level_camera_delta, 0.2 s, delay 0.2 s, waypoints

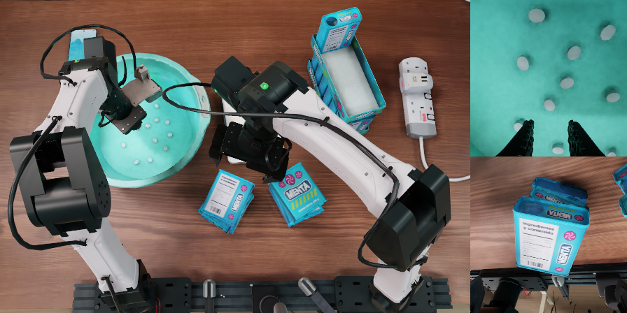R 1 725 204, -23 94 -25, 94 16 -29, 87. L -251 852 357, 7 100 6, 71 0 -70, 22. Camera 903, -2 95 30, 100 2 0

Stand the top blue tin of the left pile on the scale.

R479527465484510490501 L499500500500500501500
